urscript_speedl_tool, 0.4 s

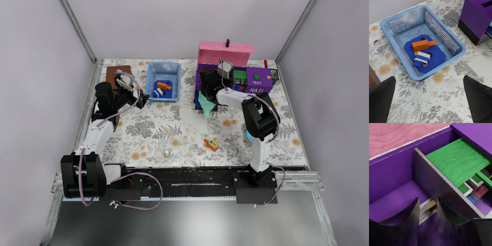R 243 788 674, 69 16 71, 73 -10 -68, 21. L -188 729 552, 54 21 82, 84 0 -55, 92. Camera 940, 2 88 47, 100 -2 0

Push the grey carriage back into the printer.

speedl(in_tool([-0.002, 0.053, 0.070, -0.20, -0.03, -0.13]), a=5) # right
rq_move(200) # right
speedl(in_tool([0.000, 0.000, 0.000, 0.00, 0.00, 0.00]), a=5) # left
rq_move(0) # left
